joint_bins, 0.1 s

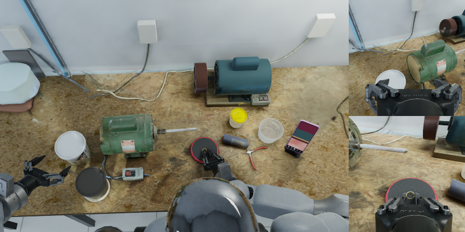R joints -43 39 -50 119 58 -5 51, 421 -81 24, 80 26 -54, 31 -95 0, 21. L joints 143 -52 -113 -122 -52 35 51, 303 456 280, 74 -30 -60, -39 -92 -1, 102. Camera -41 46 1210, 48 0 -88, -3 -100 -2

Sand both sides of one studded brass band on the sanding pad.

127 130 127 129 126 128 131 45 128 128 128 128 128 128 128 255
